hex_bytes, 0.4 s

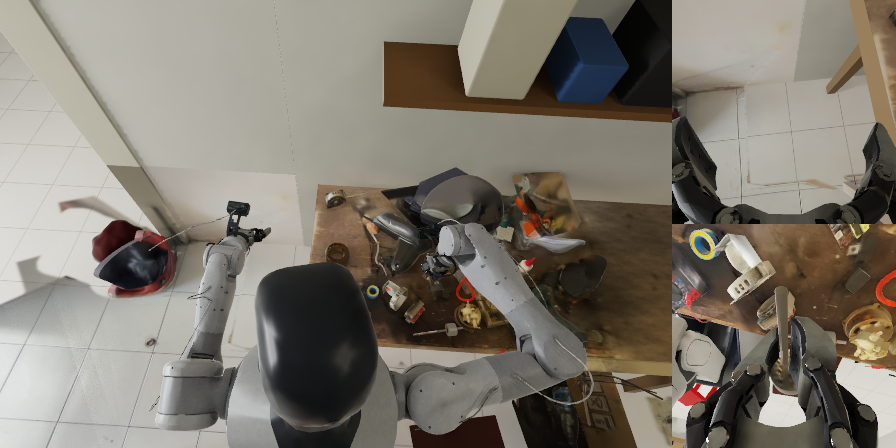R 304 1051 467, -12 99 7, 97 11 19, 7. L -272 1091 656, 13 58 81, 99 -2 -14, 126. Camera 1243, 1 85 52, 100 -1 0

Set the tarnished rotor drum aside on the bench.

7348FBA1C7966CC88BFFF800800800800800800000
